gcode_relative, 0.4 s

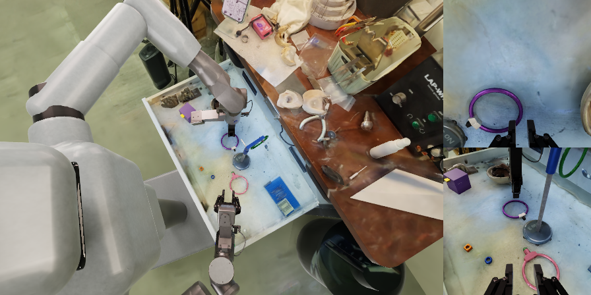R 280 -26 110, 37 78 -50, 91 -42 0, 26. L 381 213 35, 1 -2 -100, 31 95 -2, 14. Camera 244 -56 924, 8 23 -97, 94 -34 0

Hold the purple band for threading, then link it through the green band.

T1 G91 G1 X0.0 Y0.0 Z0.0 A0.0 B0.0 C0.0 S25.8
T2 G91 G1 X-0.3 Y0.4 Z-8.4 A-0.3 B0.3 C-3.5 S13.8
